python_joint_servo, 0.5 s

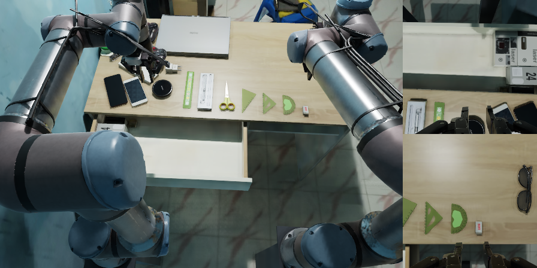R joints -80 -98 -99 -72 90 192, 550 -348 211, 0 -1 -100, -3 -100 1, 31. L joints -85 -95 -98 -84 91 5, 502 223 237, -10 0 -100, -2 100 0, 27. Camera -84 -6 997, 45 4 -89, 5 -100 -2
right.servo_j([-1.397, -1.713, -1.733, -1.259, 1.563, 3.355])
right.gripper.move(0.031)
left.servo_j([-1.481, -1.660, -1.702, -1.461, 1.580, 0.083])
left.gripper.move(0.027)

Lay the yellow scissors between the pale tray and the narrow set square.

left.servo_j([-1.318, -1.553, -1.718, -1.551, 1.599, 0.244])
